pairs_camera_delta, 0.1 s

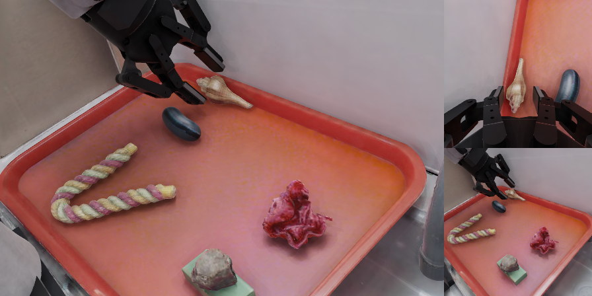R -25 -85 617, 66 53 54, -46 84 -27, 40. Camera 362, -21 -75 -62

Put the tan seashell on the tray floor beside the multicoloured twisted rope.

position x=+6 y=+2 z=+8 rotation rx=+0.3 ry=-0.6 rz=+0.1 grip=+1
